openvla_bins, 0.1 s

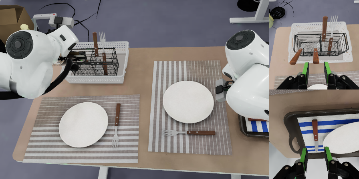R 434 55 826, 51 53 68, 11 -82 56, 41. L -224 -119 912, 14 -3 99, 99 2 -14, 40. Camera 867, -12 -57 -82

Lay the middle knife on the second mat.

128 128 128 128 128 128 116 128 128 131 128 128 128 115
